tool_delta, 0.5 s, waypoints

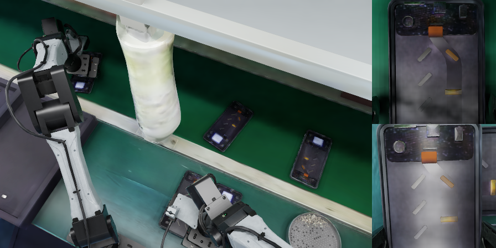R 26 797 151, -29 95 13, 42 0 91, 80. L -350 815 669, 5 91 42, 99 -1 -12, 98. Camera 825, 0 87 49, 100 0 0

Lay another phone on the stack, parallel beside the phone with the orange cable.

R502501497500500501512 L502500498500500499467
